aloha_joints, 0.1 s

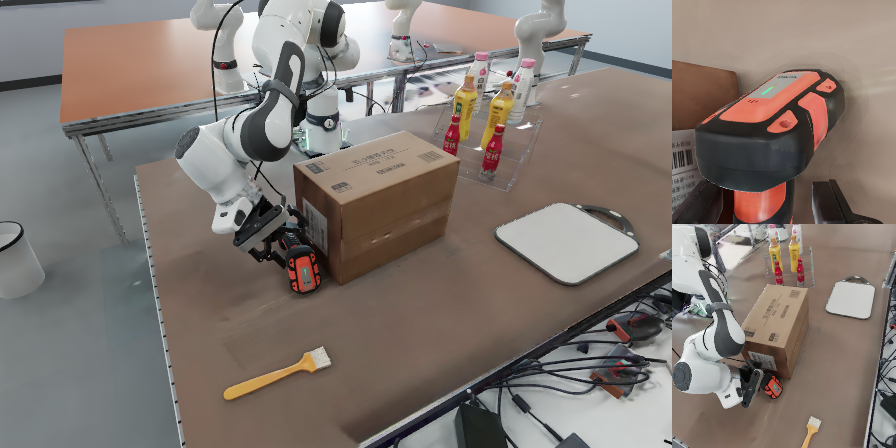R joints -32 48 -15 -81 41 108 -56, 562 -365 52, 17 48 -86, -6 -86 -50, 57. Camera 1206 -612 665, -70 38 -61, 48 87 0
[-0.554, 0.836, -0.265, -1.407, 0.710, 1.877, -0.985, 0.89]

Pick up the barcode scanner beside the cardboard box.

[-0.554, 0.839, -0.266, -1.401, 0.708, 1.872, -0.990, 0.26]
